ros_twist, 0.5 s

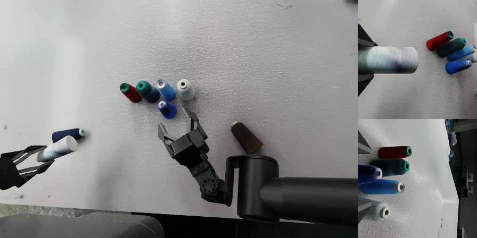R 241 -83 126, 78 50 -37, 54 -84 -1, 66. L 139 288 132, 46 -54 -71, -88 -39 -27, 37. Camera 150 -199 698, 16 17 -97, 1 -98 -17

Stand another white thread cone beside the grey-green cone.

right_twist: {linear: {x: -0.004, y: -0.048, z: -0.003}, angular: {x: -0.22, y: 0.31, z: 0.01}}
right_gripper: {position: 0.068}
left_twist: {linear: {x: 0.026, y: -0.055, z: 0.004}, angular: {x: 0.35, y: -0.37, z: -0.48}}
left_gripper: {position: 0.000}
